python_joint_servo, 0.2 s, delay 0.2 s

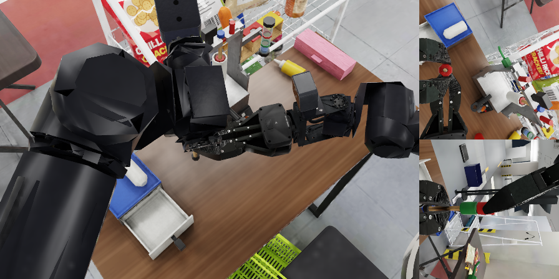R joints -1 -14 32 -113 -7 22 24, 429 127 198, 52 84 -14, 85 -53 0, 7. L joints -80 57 -70 -115 144 61 66, 434 135 275, 36 -22 -90, -53 -85 0, 19. Camera 178 310 774, 38 -31 -87, -65 -76 -1
right.servo_j([-0.018, -0.238, 0.559, -1.981, -0.115, 0.376, 0.413])
right.gripper.move(0.007)
left.servo_j([-1.401, 0.989, -1.217, -2.009, 2.520, 1.067, 1.157])
left.gripper.move(0.019)

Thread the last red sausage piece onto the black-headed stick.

right.servo_j([-0.018, -0.238, 0.559, -1.981, -0.115, 0.375, 0.413])
right.gripper.move(0.000)
left.servo_j([-1.394, 0.991, -1.214, -2.013, 2.513, 1.064, 1.154])
left.gripper.move(0.046)
